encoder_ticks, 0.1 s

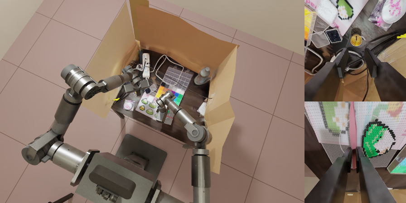R joints -4 112 -33 -45 105 75 -30, 455 -62 17, 2 -18 -98, 100 8 0, 6. L joints -40 103 80 -87 13 -38 -68, 521 187 111, 13 12 -98, -66 75 0, 28. Camera 192 -77 1407, 22 10 -97, 42 -91 0
2003,3321,1675,1542,3241,2897,1707,6,1588,3223,2955,1062,2194,1615,1276,28

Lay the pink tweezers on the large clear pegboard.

2023,3317,1683,1526,3250,2906,1710,2,1588,3223,2955,1062,2194,1615,1276,28
